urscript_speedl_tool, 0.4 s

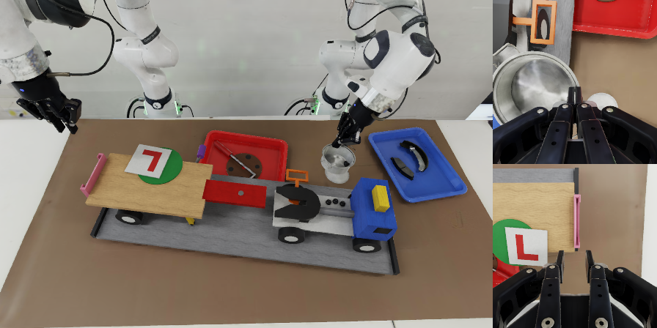R -419 520 474, -1 100 0, -99 -1 11, 28. L 301 666 562, -30 95 -8, 2 9 100, 3. Camera 907, 3 81 58, 100 -3 0

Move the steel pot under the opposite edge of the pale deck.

speedl(in_tool([0.000, 0.000, 0.000, 0.00, 0.00, 0.00]), a=5) # right
rq_move(175) # right
speedl(in_tool([-0.066, 0.026, 0.088, -0.19, -0.08, 0.20]), a=5) # left
rq_move(254) # left
